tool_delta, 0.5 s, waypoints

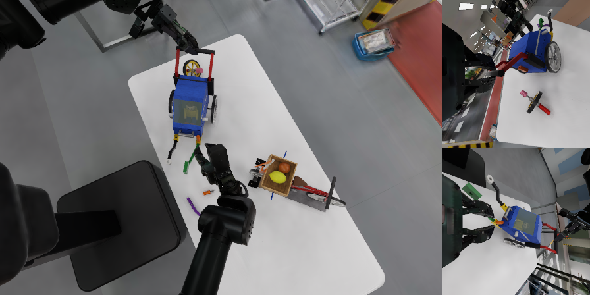R -70 783 197, -40 60 69, 90 12 41, 22. L -93 684 533, 69 59 -41, 12 47 87, 16. Camera 899, 0 97 24, 100 0 0

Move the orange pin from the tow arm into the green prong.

R425414398459556499501 L500500500500500500484
